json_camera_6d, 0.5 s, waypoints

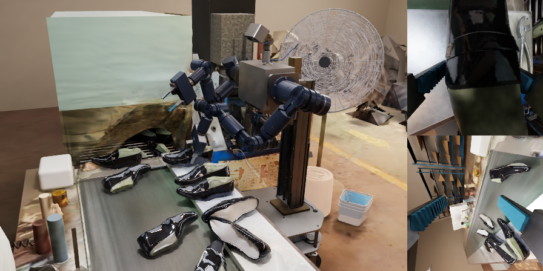R -180 -160 1830, -65 67 -37, 37 70 61, 78. L -68 111 1977, -34 78 53, -15 -60 78, 83. Camera 836, 0 -94 -34
{"right": {"position": [-0.180, -0.160, 1.830], "rotation": [-0.665, -0.255, 0.702, 0.374, 0.701, 0.608], "gripper": 0.078}, "left": {"position": [-0.068, 0.111, 1.977], "rotation": [-0.928, -0.184, -0.323, -0.154, -0.601, 0.784], "gripper": 0.083}}

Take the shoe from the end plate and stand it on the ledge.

{"right": {"position": [-0.180, -0.160, 1.830], "rotation": [-0.664, -0.255, 0.703, 0.373, 0.701, 0.608], "gripper": 0.076}, "left": {"position": [-0.068, 0.117, 1.979], "rotation": [-0.928, -0.186, -0.323, -0.154, -0.599, 0.786], "gripper": 0.042}}
